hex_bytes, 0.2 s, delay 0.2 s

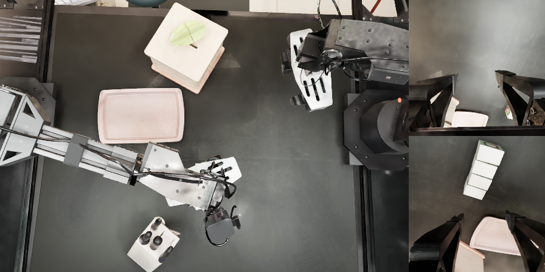R -8 655 8, -4 99 12, -92 1 -39, 52. L 189 613 195, 0 100 0, 23 0 -97, 52. Camera 766, 1 99 14, 100 -1 0

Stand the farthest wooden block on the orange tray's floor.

88C7EA8677D57DB8B3000800800800800800800000
